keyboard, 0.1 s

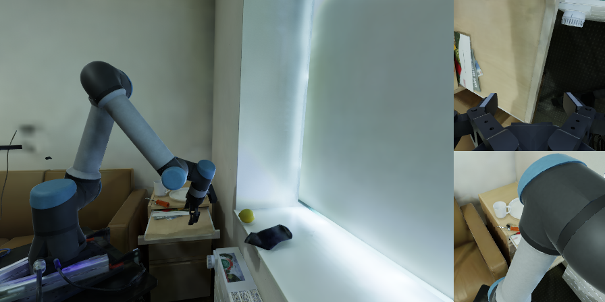R -170 424 965, -32 85 41, 32 50 -81, 85. Camera 713, 0 13 99, 100 -1 0

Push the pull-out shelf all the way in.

> f25 s5 i3
